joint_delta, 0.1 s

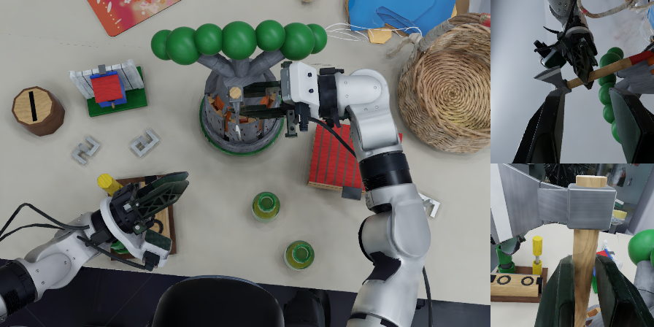R joints -82 -34 43 49 58 -3 81, 345 18 235, -12 99 -7, 99 13 11, 14. L joints -26 95 -54 -33 51 14 48, 242 83 192, 53 -83 20, 52 12 -85, 32. Camera 96 -14 917, 24 2 -97, 7 -100 0

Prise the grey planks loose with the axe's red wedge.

R500497498496500498498486 L500500500500500500500501
